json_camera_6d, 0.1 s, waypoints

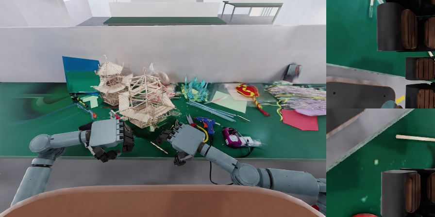R 38 187 577, -7 73 68, 46 63 -62, 91, tips -76 -59 118, -100 -162 117, -77 -176 113, -14 -82 62, 5 -92 53. L -162 177 548, 4 74 67, 82 -41 39, 9, tips -71 86 96, -67 102 100, -45 113 101, -12 82 61, 8 91 53. Base. Camera 597, 0 -72 -70
{"right": {"position": [0.038, 0.187, 0.577], "rotation": [0.883, -0.273, 0.382, 0.464, 0.631, -0.621], "gripper": 0.091, "thumb": [-0.076, -0.059, 0.118], "index": [-0.100, -0.162, 0.117], "middle": [-0.077, -0.176, 0.113], "ring": [-0.014, -0.082, 0.062], "little": [0.005, -0.092, 0.053]}, "left": {"position": [-0.162, 0.177, 0.548], "rotation": [-0.564, -0.537, 0.628, 0.825, -0.406, 0.394], "gripper": 0.009, "thumb": [-0.071, 0.086, 0.096], "index": [-0.067, 0.102, 0.100], "middle": [-0.045, 0.113, 0.101], "ring": [-0.012, 0.082, 0.061], "little": [0.008, 0.091, 0.053]}, "base": [0.000, 0.000, 0.000]}

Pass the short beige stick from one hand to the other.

{"right": {"position": [0.038, 0.187, 0.578], "rotation": [0.882, -0.271, 0.385, 0.465, 0.634, -0.619], "gripper": 0.095, "thumb": [-0.076, -0.059, 0.118], "index": [-0.099, -0.161, 0.117], "middle": [-0.076, -0.175, 0.113], "ring": [-0.014, -0.082, 0.062], "little": [0.005, -0.092, 0.053]}, "left": {"position": [-0.162, 0.177, 0.548], "rotation": [-0.565, -0.537, 0.626, 0.824, -0.409, 0.393], "gripper": 0.009, "thumb": [-0.070, 0.086, 0.096], "index": [-0.067, 0.103, 0.101], "middle": [-0.045, 0.112, 0.100], "ring": [-0.012, 0.082, 0.061], "little": [0.008, 0.091, 0.053]}, "base": [0.002, 0.000, 0.025]}
